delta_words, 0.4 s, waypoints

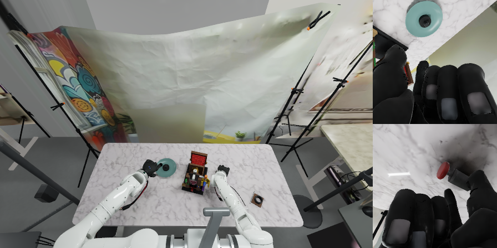R 286 1290 656, -31 90 30, -70 0 -71, 35, tips 13 -131 210, 28 -162 197, 12 -122 113, 25 -126 115, 25 -115 98. L -199 1019 529, 23 97 6, 19 -11 98, 32, tips -16 146 191, -5 178 196, -9 130 109, -4 127 98, 8 126 85. Camera 1320, 0 73 69, 100 -1 0

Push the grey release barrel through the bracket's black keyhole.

R right 3 down 15 near 4 tipaway 0 open 4t500500500i500500500r500500500l500500500 L close 1t499499500
